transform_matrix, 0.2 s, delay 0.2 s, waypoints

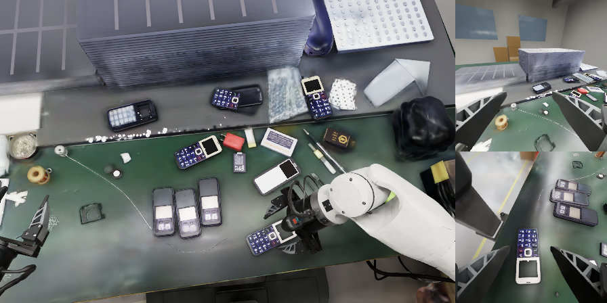R 229 -93 30, -14 56 -82, 97 25 1, 73. L 357 396 190, 89 -38 -26, -39 -92 1, 82. Camera 167 32 870, 31 -5 -95, -16 -99 0
right matrix: -0.206 0.969 -0.140 0.229 0.789 0.249 0.562 -0.093 0.579 0.005 -0.815 0.030; gripper: 0.073
left matrix: 0.244 -0.389 0.888 0.357 -0.094 -0.921 -0.377 0.396 0.965 0.009 -0.261 0.190; gripper: 0.082

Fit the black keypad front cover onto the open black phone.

right matrix: -0.208 0.967 -0.145 0.228 0.789 0.253 0.560 -0.091 0.579 0.002 -0.816 0.018
